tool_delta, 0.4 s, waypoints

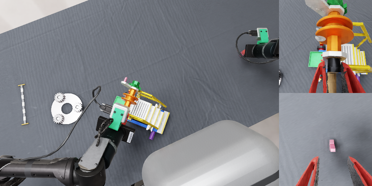R 477 843 383, 1 91 41, 100 -1 -1, 38. L -52 658 86, 25 71 66, 93 0 -36, 16. Camera 923, 0 97 23, 100 0 0

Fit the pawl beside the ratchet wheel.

R499502543500500500501 L500500500500500500484
